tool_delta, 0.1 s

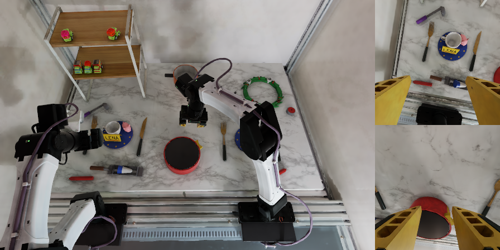R 25 757 443, -10 99 -1, 99 10 0, 50. L -351 654 321, -10 87 49, 99 2 16, 89. Camera 850, 1 86 50, 100 -1 0

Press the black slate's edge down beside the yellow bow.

R484495517492488500499 L505499501500506497501
